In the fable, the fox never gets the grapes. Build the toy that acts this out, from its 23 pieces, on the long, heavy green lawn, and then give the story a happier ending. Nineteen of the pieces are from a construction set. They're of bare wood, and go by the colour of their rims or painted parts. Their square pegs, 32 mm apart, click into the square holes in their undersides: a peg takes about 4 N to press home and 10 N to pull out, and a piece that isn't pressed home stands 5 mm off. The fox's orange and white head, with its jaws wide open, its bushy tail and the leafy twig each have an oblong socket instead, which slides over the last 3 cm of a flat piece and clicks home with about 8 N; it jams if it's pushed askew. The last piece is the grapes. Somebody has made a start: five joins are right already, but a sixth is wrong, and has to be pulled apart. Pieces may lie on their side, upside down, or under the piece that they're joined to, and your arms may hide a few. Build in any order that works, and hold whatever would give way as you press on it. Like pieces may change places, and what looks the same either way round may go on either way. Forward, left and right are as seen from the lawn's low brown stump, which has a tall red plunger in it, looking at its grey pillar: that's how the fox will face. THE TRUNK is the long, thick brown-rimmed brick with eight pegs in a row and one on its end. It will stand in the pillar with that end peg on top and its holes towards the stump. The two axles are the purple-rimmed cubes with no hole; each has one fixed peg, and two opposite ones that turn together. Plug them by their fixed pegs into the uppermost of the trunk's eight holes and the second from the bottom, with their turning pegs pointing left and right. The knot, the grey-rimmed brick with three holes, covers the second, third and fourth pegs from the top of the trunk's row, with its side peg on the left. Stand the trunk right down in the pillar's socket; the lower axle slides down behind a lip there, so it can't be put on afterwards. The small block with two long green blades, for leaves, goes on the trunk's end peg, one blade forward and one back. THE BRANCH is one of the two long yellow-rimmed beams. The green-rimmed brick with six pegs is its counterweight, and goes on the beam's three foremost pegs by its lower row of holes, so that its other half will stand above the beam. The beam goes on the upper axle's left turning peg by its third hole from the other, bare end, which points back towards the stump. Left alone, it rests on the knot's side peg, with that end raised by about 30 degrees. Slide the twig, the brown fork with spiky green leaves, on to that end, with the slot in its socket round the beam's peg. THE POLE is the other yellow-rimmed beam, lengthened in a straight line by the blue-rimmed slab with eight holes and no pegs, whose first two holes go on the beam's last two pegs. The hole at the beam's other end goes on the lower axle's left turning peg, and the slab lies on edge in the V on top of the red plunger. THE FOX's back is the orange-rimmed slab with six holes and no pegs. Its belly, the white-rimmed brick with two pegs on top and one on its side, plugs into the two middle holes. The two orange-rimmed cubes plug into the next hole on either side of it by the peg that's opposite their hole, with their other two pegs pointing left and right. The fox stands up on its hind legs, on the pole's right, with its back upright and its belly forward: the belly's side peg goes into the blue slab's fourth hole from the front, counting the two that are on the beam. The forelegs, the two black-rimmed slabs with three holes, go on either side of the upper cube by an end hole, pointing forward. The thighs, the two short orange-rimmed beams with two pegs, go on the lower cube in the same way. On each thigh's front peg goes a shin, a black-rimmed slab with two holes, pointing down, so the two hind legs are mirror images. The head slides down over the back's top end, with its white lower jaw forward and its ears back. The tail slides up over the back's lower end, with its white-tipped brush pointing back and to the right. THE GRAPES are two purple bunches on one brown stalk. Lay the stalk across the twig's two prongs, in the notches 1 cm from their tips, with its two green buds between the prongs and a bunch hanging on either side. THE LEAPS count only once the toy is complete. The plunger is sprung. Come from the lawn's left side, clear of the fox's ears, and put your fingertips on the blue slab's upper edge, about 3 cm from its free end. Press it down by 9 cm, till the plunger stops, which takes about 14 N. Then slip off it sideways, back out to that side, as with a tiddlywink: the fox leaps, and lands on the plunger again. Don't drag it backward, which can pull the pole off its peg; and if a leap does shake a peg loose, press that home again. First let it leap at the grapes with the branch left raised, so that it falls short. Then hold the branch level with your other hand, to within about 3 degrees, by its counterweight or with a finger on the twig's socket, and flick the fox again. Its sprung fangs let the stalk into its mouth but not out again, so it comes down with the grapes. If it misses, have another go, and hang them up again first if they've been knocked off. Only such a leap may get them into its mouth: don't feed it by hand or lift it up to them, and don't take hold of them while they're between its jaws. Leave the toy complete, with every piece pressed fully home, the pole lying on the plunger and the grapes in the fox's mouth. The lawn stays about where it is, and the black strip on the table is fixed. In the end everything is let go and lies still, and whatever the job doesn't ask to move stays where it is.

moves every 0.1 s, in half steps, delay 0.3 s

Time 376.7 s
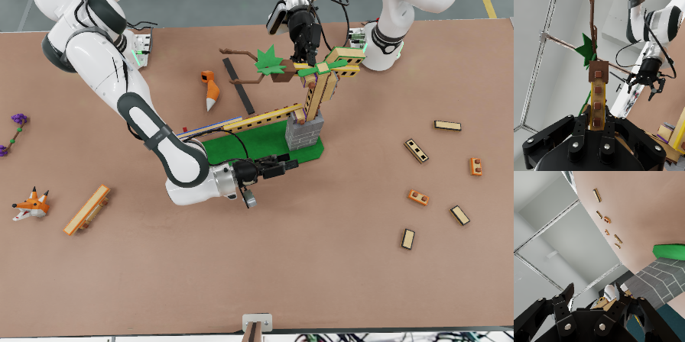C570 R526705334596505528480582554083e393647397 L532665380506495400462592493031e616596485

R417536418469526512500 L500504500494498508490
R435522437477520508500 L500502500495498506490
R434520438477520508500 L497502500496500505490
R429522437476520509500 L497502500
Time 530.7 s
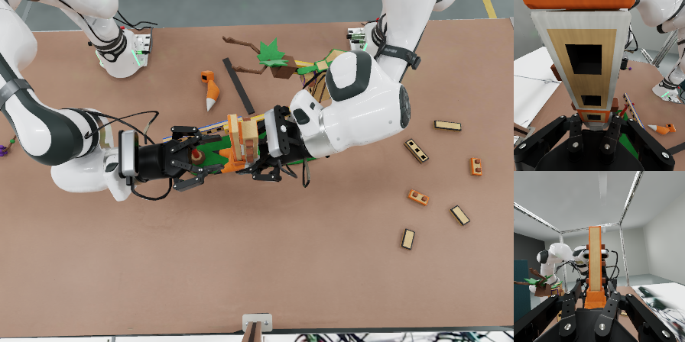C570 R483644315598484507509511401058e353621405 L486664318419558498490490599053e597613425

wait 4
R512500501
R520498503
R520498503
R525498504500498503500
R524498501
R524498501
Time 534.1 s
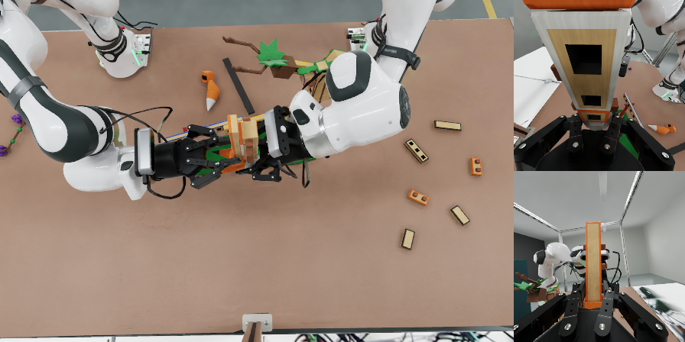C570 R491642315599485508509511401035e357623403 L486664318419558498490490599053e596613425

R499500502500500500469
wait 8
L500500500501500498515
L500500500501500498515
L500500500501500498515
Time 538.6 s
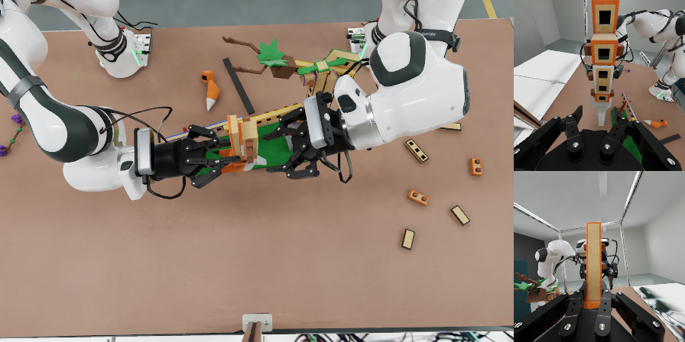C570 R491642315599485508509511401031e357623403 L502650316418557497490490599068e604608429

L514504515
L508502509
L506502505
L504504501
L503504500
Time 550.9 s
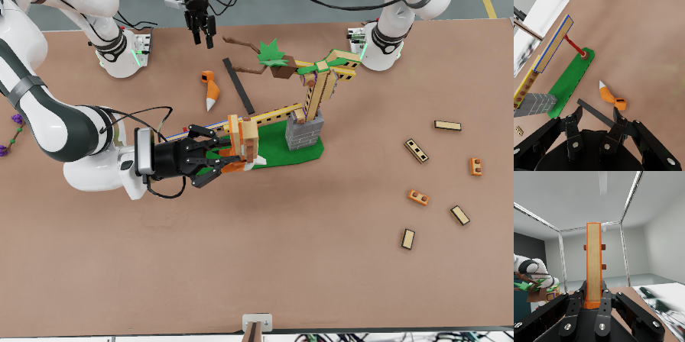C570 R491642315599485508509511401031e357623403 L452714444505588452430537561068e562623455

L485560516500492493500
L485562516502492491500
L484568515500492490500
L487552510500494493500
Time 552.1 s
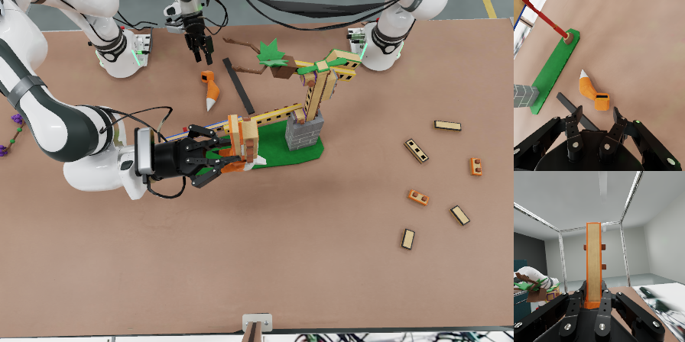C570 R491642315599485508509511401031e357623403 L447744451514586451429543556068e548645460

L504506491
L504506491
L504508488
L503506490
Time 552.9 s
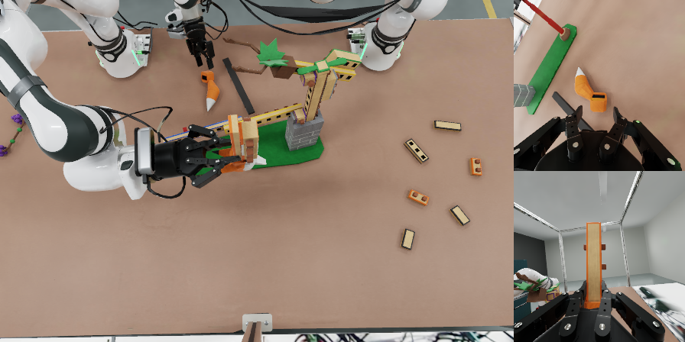C570 R491642315599485508509511401031e357623403 L447750451515586451430545555068e546648460

L499492492
L499492492
L499492492
L499494494
L501496498
L503498502
L504498505
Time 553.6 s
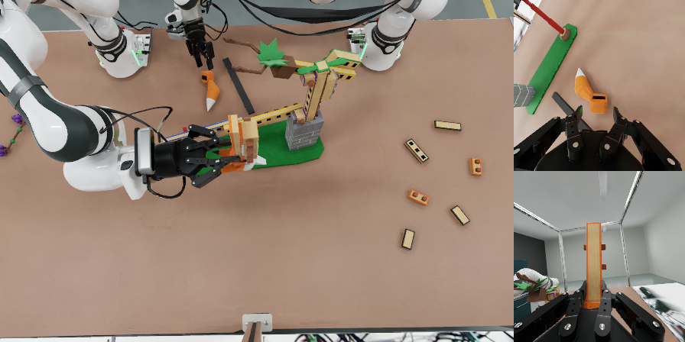C570 R491642315599485508509511401031e357623403 L447750450515586451429544555068e546649460

L502498507
L502498507
L502498507
L502498507
L502498507
L504498505
L505500504
L504500501
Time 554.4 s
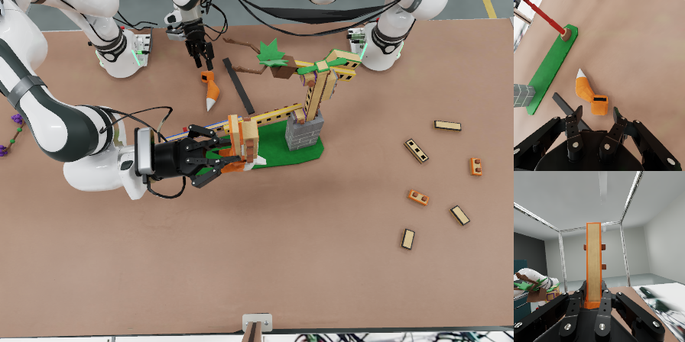C570 R491642315599485508509511401031e357623403 L446749449515586451429544555068e546649459

L504500501
L504502501
L504502501
L506508499
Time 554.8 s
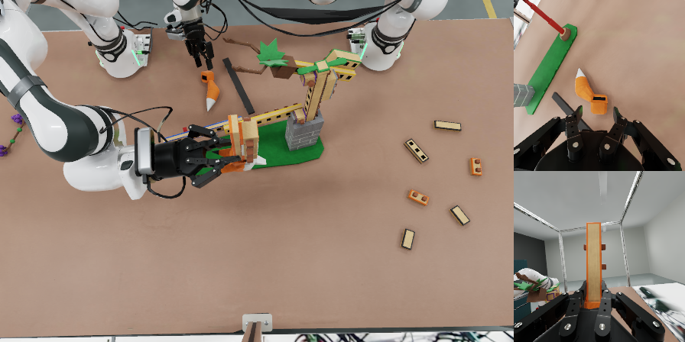C570 R491642315599485508509511401031e357623403 L446749449515586452429543555068e546649459

L508516496504502495500
L509526492504502495500
L511532488504502495500
L508530489
L504528491
L502524491
L500522493
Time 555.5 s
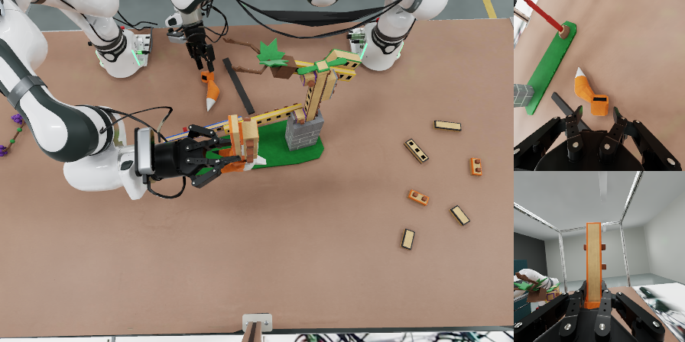C570 R491642315599485508509511401031e357623403 L448752448517586452429544555068e546650458

L500518493
L500518493
L500518490
L499514492
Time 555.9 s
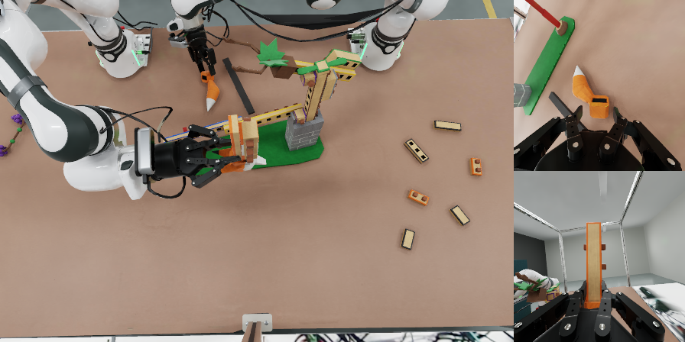C570 R491642315599485508509511401031e357623403 L448755447518587453429544555068e546651457

L499512492
L499508494
L499506494
L499504494
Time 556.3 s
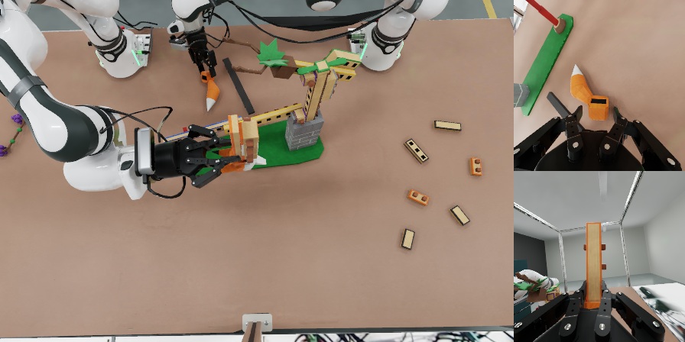C570 R491642315599485508509511401031e357623403 L449757446518587454429544555068e545652457

L499504494
L499504494
L499504494
L501504496
L504504495
L502500497
L502498497
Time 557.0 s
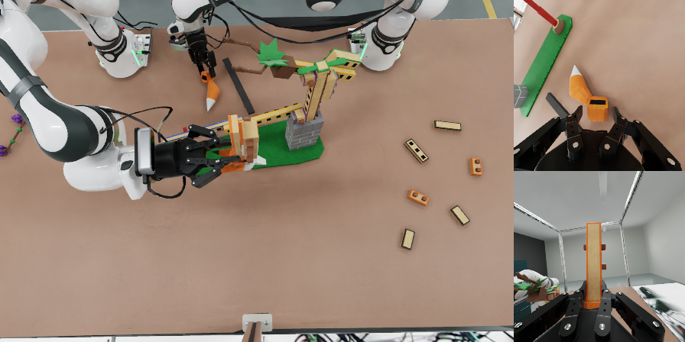C570 R491642315599485508509511401031e357623403 L448757446517587454430544556068e545652457

L502496497
L502496497
L502496497
L502496497
L501498498
L501496498
L503496500
L503496500500502500460
L503496500500502500460
L503496500498500499460
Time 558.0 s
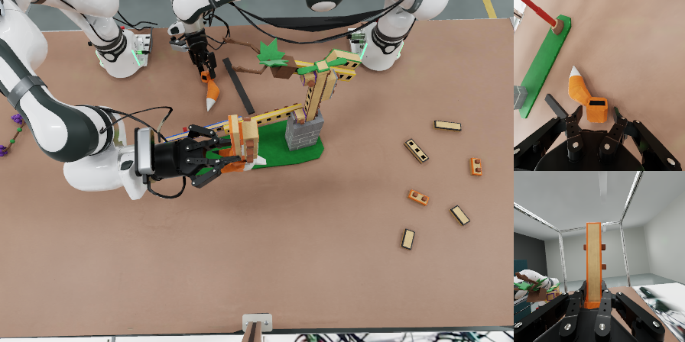C570 R491642315599485508509511401031e357623403 L448758446517587453430544556068e545652457

L504494498498500499460
L504494498498500499460
L504494498498500499460
L503494500498500499460
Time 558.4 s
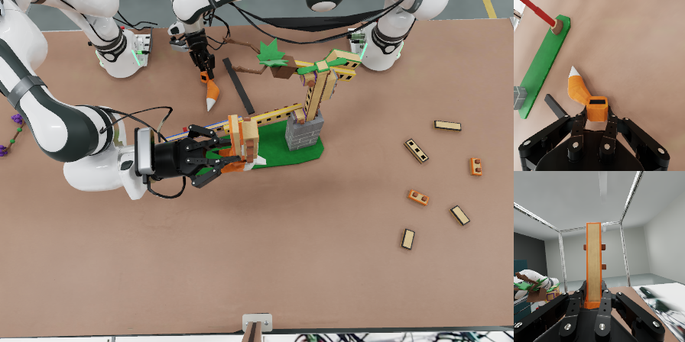C570 R491642315599485508509511401031e357623403 L448758446517587454430544557041e545652457

L503494500
L503494500
L503494500
L503494500
L503494500
L503494500
L503494500
L503494500
L503496500
L504498501
hold
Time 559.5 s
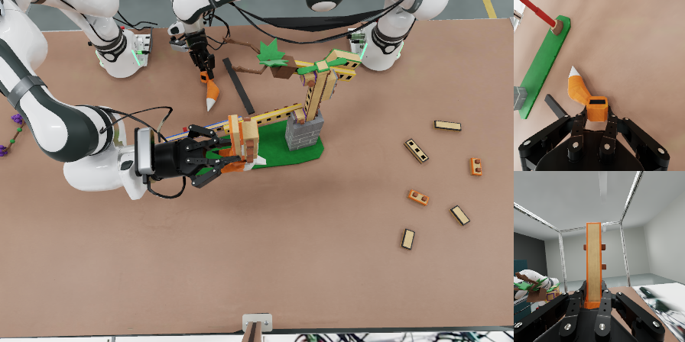C570 R491642315599485508509511401031e357623403 L448758446517587453430544557041e545652457

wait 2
R496502502506498502490 L503478500
R492504504510496503490 L503456500
R488508506520494503490 L502430494500502500490
R481510508528490506490 L504410491500504500490
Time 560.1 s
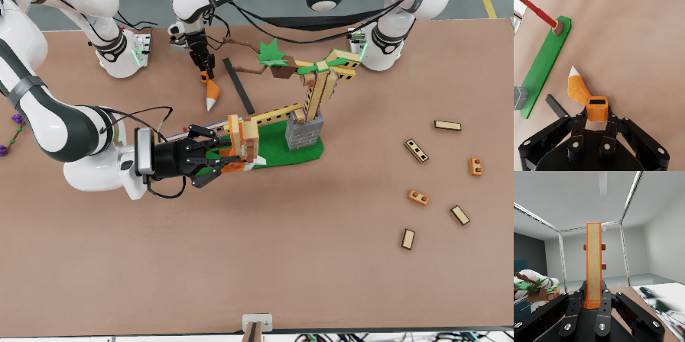C570 R491642315599485508509511401031e357623403 L448757446517587453431544557041e546651457

R482510511526490505490 L508422493
R479512514528488506490 L514424488501504498490
R477514518530488507490 L518428483502506497490
R474516521532486507490 L518426479502506497490
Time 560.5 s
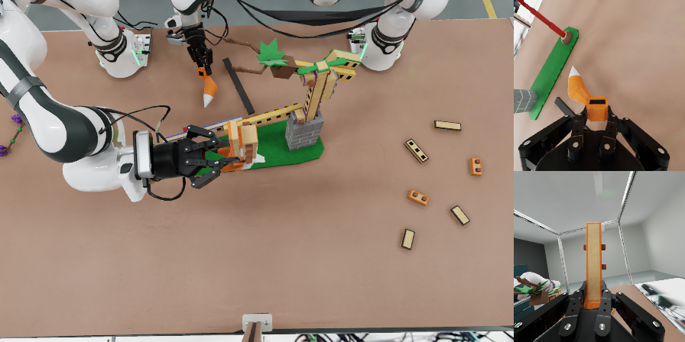C570 R490642315599485507510519402031e357623403 L447748443516585450431546557041e547647457

R478514519525488506490 L515448486502504497490
R477516520525488506490 L515444484502506497490
R476516522528488509490 L514438481502506497490
R475518524531488508490 L512428477502508497490
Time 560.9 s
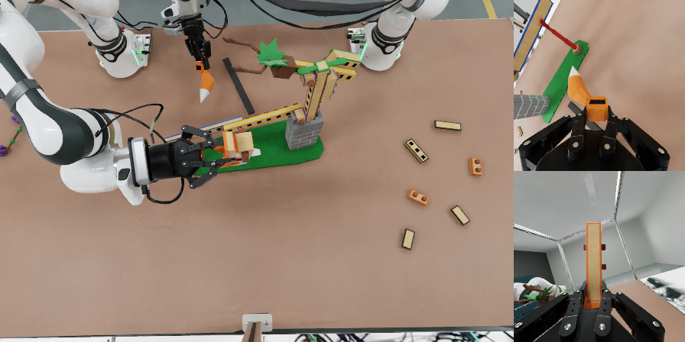C570 R488643315598484508513532406031e355623403 L448735440514583447434548557041e550640457

R477516520526488509490 L512442481502506497490
R476516522527488508490 L512438481501508498490
R475514524528488509490 L511436478500508497490
R472516524533488509490 L512428474500510497490
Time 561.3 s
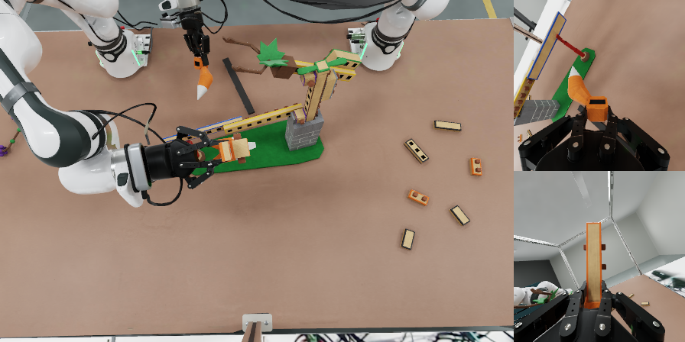C570 R486645316598484509516544412031e354623403 L449725435513582444436550559041e553634456

R475514524526490509490 L510442480501508498490
R475514524526490509490 L510438477500508500490
R474514525528490509490 L509434474498510499490
R472514527533490509490 L509426472497510498490
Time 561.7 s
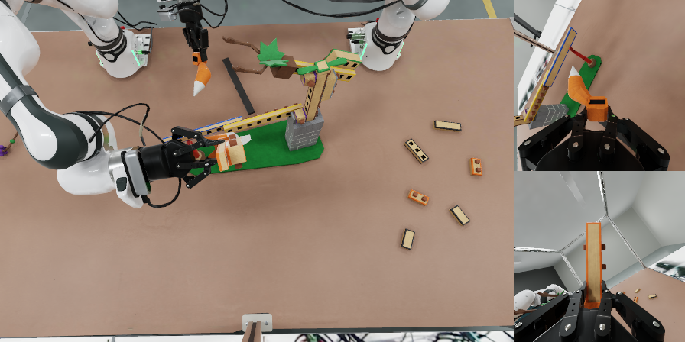C570 R483646316598483510518556419031e353623403 L450714431512581442440552560041e557629456

R475510526527490508490 L507440478498508499490
R475510526527492508490 L506436475498510499490
R474508525530492507490 L504434471497512498490
R472508527534492508490 L505426466497512498490
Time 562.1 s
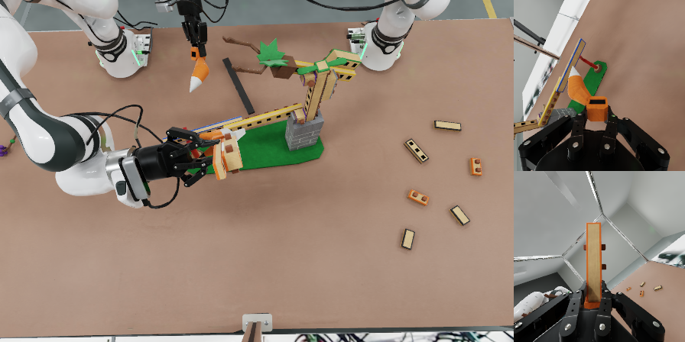C570 R481648317598483511520566428031e351623404 L451703427510579440442554561041e561624455

R475504524528492506490 L503442472497510498490
R475504524528494506490 L503438472496510499490
R472504524531494506490 L503434470496512499490
R472504524535494503490 L503424465494512498490
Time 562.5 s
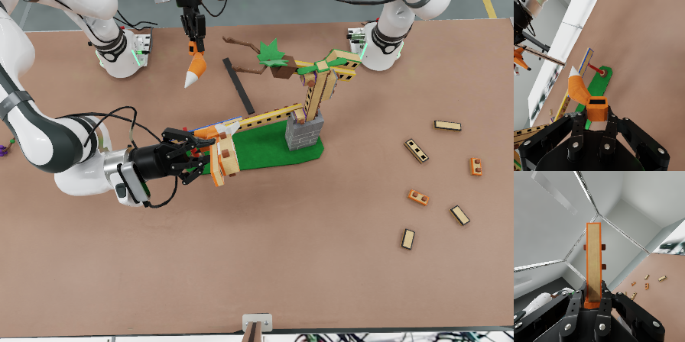C570 R478650319598483512521576438031e350622404 L452693422508578438446556563041e565620455

R475500524528496503490 L503440472496510499490
R473500522530496503490 L503436472496510499490
R473502522533496502490 L503434470496512499490
R472502524536494502490 L502426464496512499490
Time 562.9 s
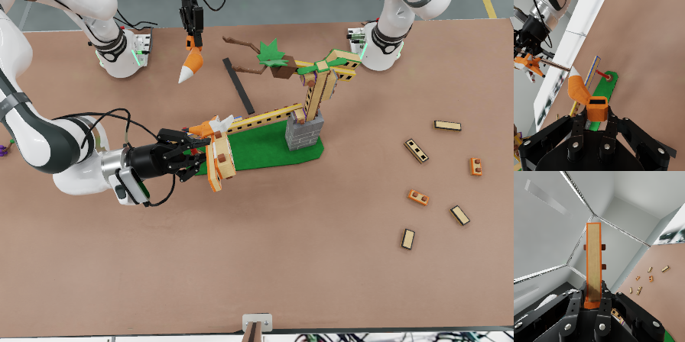C570 R476652320598482512522583449031e348622405 L453682417506576435450559563041e568617455

R476500522528496503490 L502442471496510499490
R473500522529496502490 L501438468496512499490
R473500522532496501490 L498434466496512499490
R472502524534494501490 L497426460496514499490
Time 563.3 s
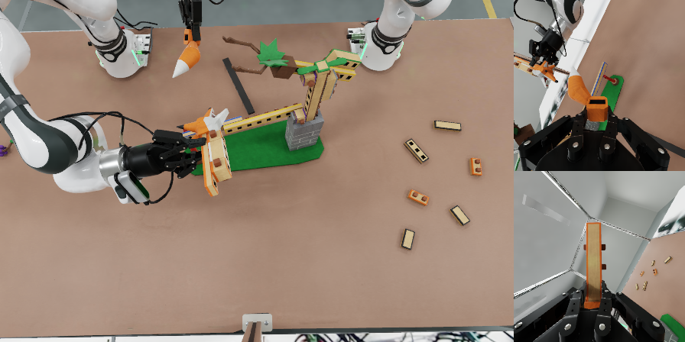C570 R473653321597480511523590462031e346621406 L454671412504573432453561564041e571614455

R476500522527496500490 L494440468497512500490
R477498520524496501490 L491438461496514502490
R477498520524496501490 L488436456494518501490
R477496520526496499490 L488432446493520500490
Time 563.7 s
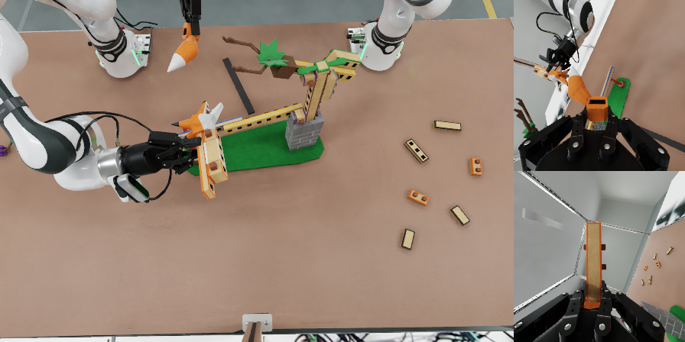C570 R470655322597477510524594474031e345621407 L456661407502571429457565563041e575611456

R480496517522496501490 L487448458496516502490
R481496518519498502490 L490454450493518502490
R482494517516498502490 L490456440492522501490
R484494518516498502490 L495454426488526499490
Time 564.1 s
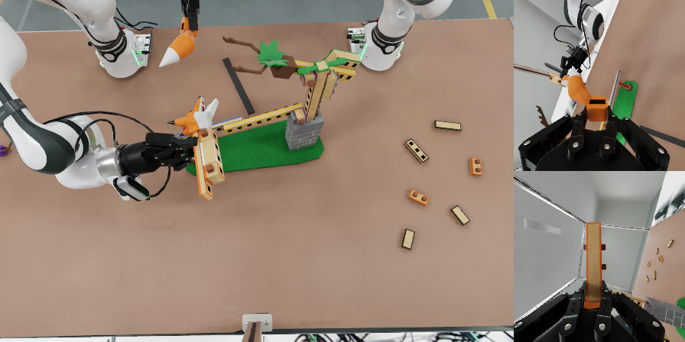C570 R468656323597475509526595483031e343621407 L457652402499568427462567563041e578609456

R485492516513496502490 L497466440490522500490
R488492516512498501490 L501464438488522499490
R489490514509498502490 L502460437486524499490
R490490513506498502490 L501458431486526499490
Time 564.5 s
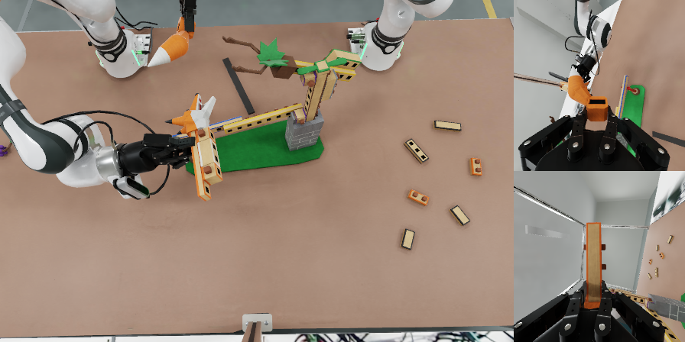C570 R467657324596474507526596490031e342620408 L458645393494565425468570564041e582607455

R490490513 L501464441487522500490
R492490511 L503468445490520500490
R492490511 L499472454490518500490
R492490511 L497474460492516501490
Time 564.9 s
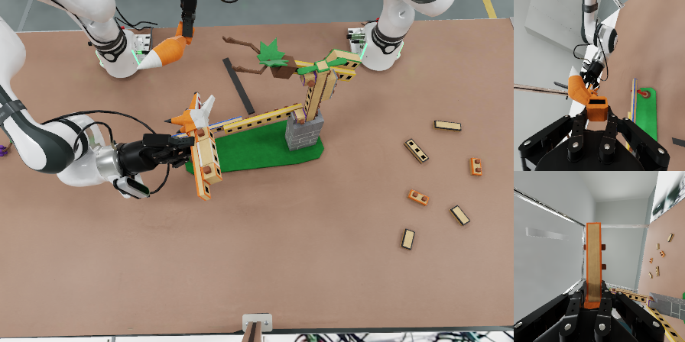C570 R466657324596474507527596492031e342620408 L459639383487561422476575562041e587604454

R492490511 L496478465492514501490
R492490511 L494480471493512502490
R492492511 L494482475493512502490
R494496508 L491484478495510504490
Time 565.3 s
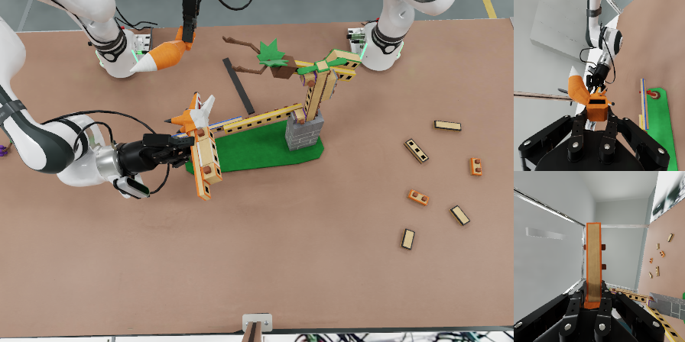C570 R466657324596474507527596492031e342620408 L461634375482557420482578560041e591602454

R496500505 L491484478495510504490
R496502502 L491484478496510502490
R497502500 L491484478496510502490
R497502498 L492486484498508503490
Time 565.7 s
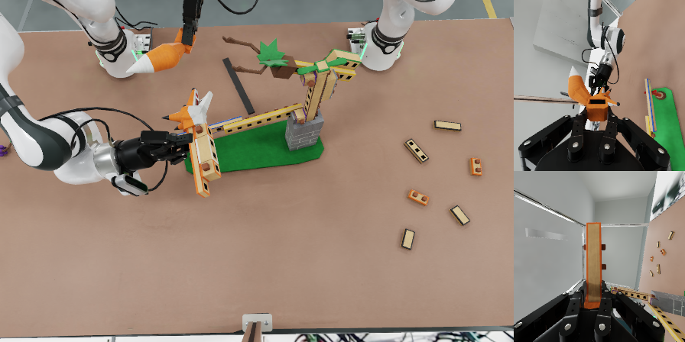C570 R466655325596474508526596494031e342618410 L461633372479556419485579559041e593602454

R497502498 L490490490499506504490
R497502498 L489492494499506504490
L490494497499506504490
L490494497499506504490
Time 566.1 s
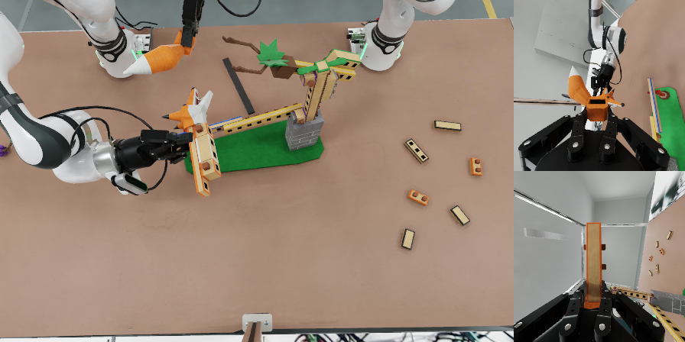C570 R466655326597475508525597494031e343617410 L462631369478555419487581558041e593601454

L491494496499504504490
L491492496499504504490
L489492494499504504490
L489492494499504504490
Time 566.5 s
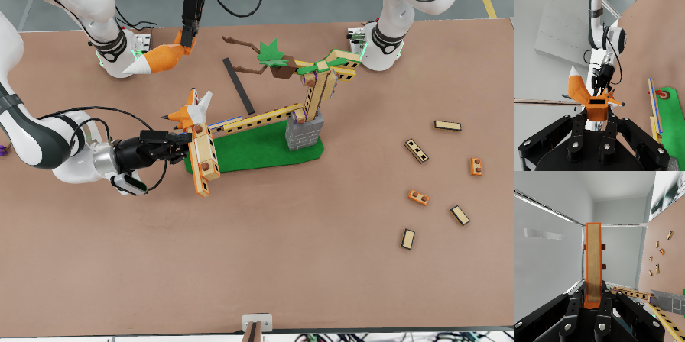C570 R465656326596475508526596494031e343618410 L462631369477554419488581558041e594601454

L489494494499504504490
L489494494499504504490
L489494494499504504490
L489494494499504504490
L489492494499504504490
L491494496
L492496497
L494496498
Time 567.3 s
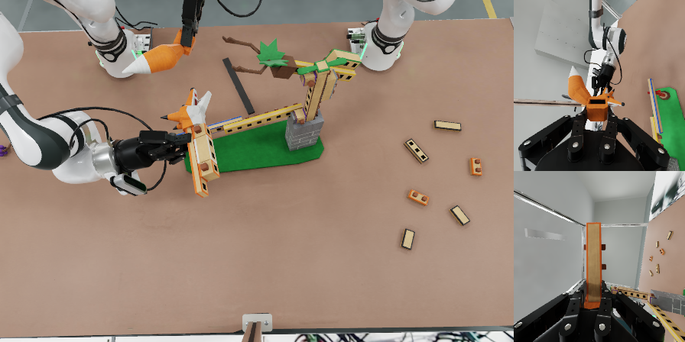C570 R465656326596474508526596495031e343618410 L461631369477554419488581558041e594601454

L494496498
L494496498
L494496498
L494496498
L496498499
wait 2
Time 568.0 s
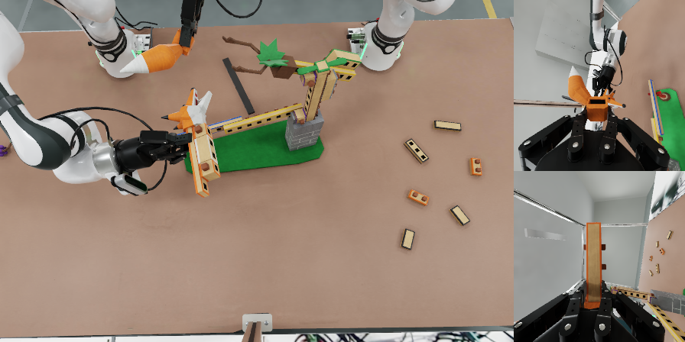C570 R465656326596475508526596495031e343618410 L461630369476554419487581558041e594601453

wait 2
L502484474496508499490
L505470449491514498490
L513458425487520498490
L517466438490516497490
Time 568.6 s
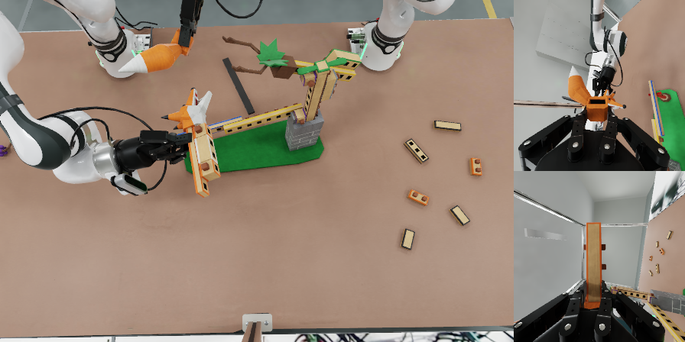C570 R465656326596475508526596495031e343617410 L460630368475553419488581557041e594601453

L518466439488516496490
L517464440488518496490
L516458435486520495490
L515468446491516496490
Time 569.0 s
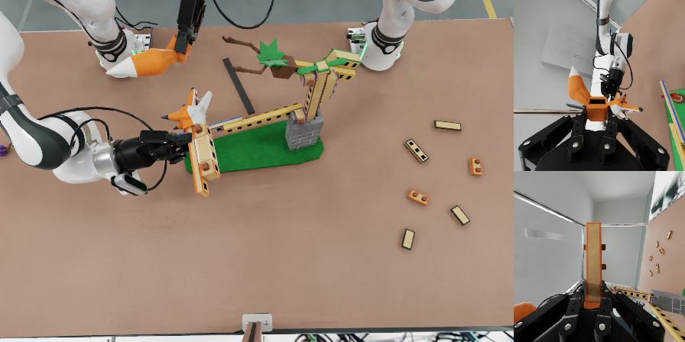C570 R465656326596475508526596495031e343617410 L461624358467549419493584554041e596601451

L516468442491516496490
L513464440491518496490
L510456430490520497490
L507464443494516498490
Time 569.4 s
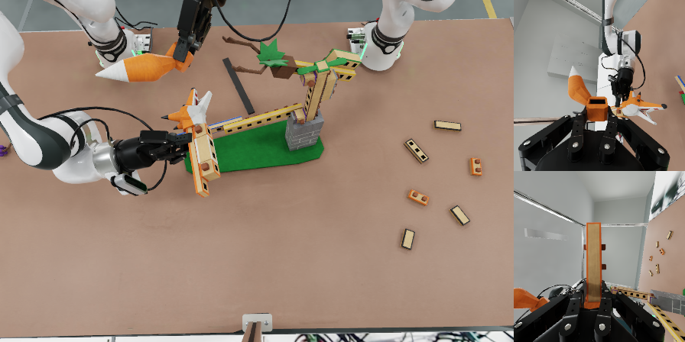C570 R465656326596475508526596494031e343617410 L463619349460544419500588547041e598601449

L504464438496516499490
L497462433494520498490
L494458421493524500490
L490470430496518502490
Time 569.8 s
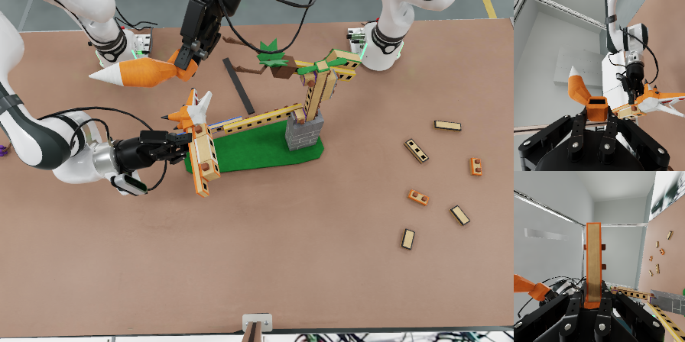C570 R465656326596475508526596494031e343617410 L467613339454539420507591540041e600601447

L493488420496518502490
L489504414494522501490
L489510407492526501490
L492528404492526501490
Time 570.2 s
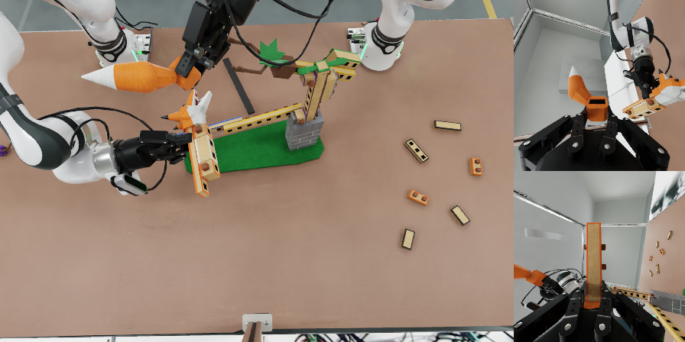C570 R465656326596475508526596494031e343617410 L470607330448535422514594533041e601602443

L492544404493524502490
L490554410493524502490
L486538435496518505490
L487540438498516506490
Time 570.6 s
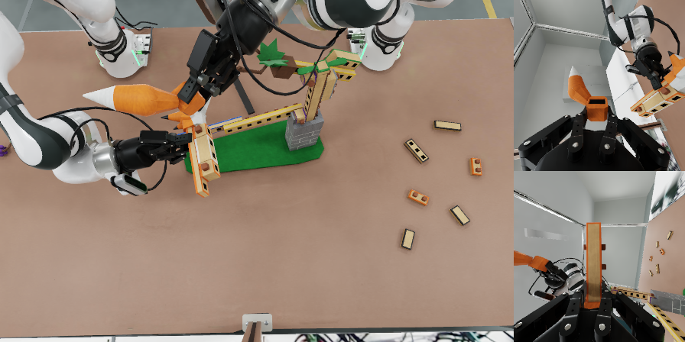C570 R465656326596475508526596494031e343617410 L471609320441532426520595525041e601605436

L489542437496516505490
L491544436496518505490
L494554428495518506490
L497560420495518506490
